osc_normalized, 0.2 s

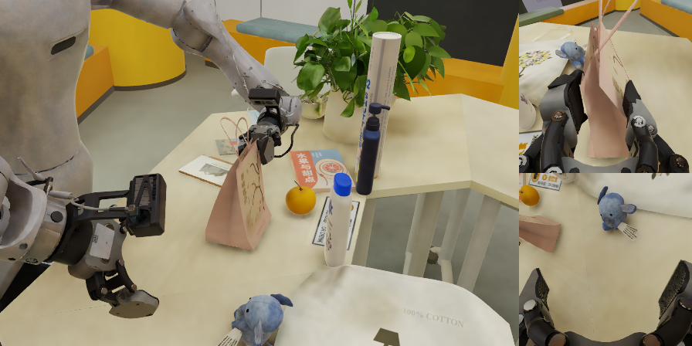R 453 -306 242, 54 54 -65, 35 -84 -41, 121. L 430 148 176, -2 -100 -1, -100 2 -10, 38. Camera 719 -693 656, -26 82 -51, 95 30 0

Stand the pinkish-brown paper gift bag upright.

[0.000, 0.000, 0.000, 0.000, 0.000, 0.000, -1.00, -0.019, -0.004, -0.030, 0.000, 0.000, 0.000, 0.46]
